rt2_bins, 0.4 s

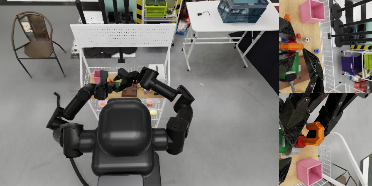R 491 113 200, 15 77 -62, 99 -11 11, 70. L 486 123 233, 72 -10 -68, -12 -99 2, 26. Camera -196 -49 1268, 50 -3 -87, -3 -100 2

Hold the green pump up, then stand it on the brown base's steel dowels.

0 129 136 122 127 129 126 67 128 128 128 128 128 128 255
